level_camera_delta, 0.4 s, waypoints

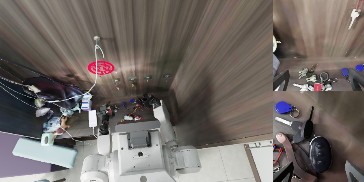R 79 1456 493, -39 84 38, 67 -2 74, 78. L -265 1280 375, -6 41 91, 100 -3 8, 89. Camera 1520, -1 93 38, 100 1 0

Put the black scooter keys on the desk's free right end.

R487544515500497500487 L500500500500500500500
